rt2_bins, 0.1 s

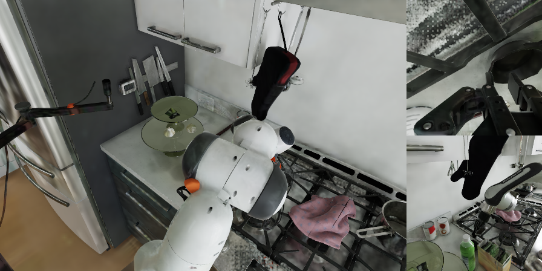R 616 238 64, 13 56 -82, -85 49 19, 24. Camera -117 -214 892, 56 53 -63, 70 -72 2

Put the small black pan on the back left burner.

0 129 130 125 128 128 128 185
